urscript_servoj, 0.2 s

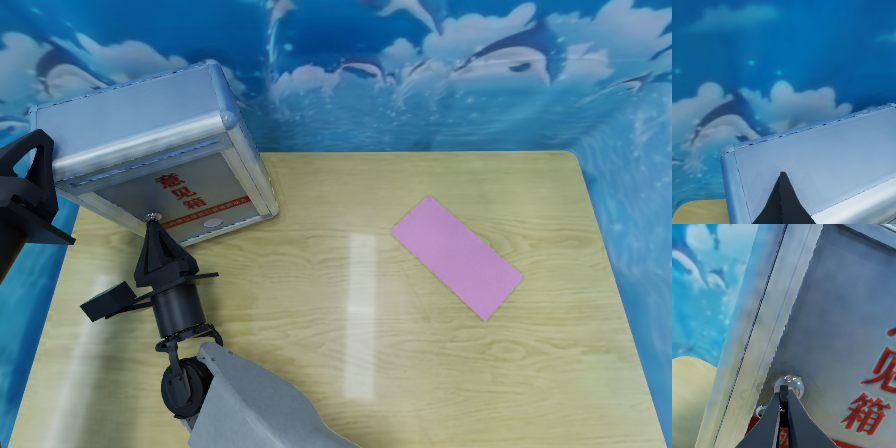R joints -20 -2 67 68 2 8 -44, 556 253 138, 92 37 16, 30 -89 34, 5. L joints -9 8 6 -118 8 28 6, 590 281 298, 99 -6 -15, -6 -100 0, 0. Camera 414 -7 548, 34 1 -94, 0 -100 -2
servoj([-0.3413, -0.0274, 1.1661, 1.1875, 0.0417, 0.1355, -0.7748]) # right
rq_move(242) # right
servoj([-0.1594, 0.1395, 0.1081, -2.0609, 0.1464, 0.4924, 0.0977]) # left
rq_move(255) # left

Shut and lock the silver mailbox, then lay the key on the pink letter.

servoj([-0.3665, -0.0606, 1.1941, 1.2170, 0.1925, -0.0627, -0.7472]) # right
rq_move(255) # right
servoj([-0.1704, 0.1406, 0.1053, -2.0482, 0.1452, 0.5121, 0.0974]) # left
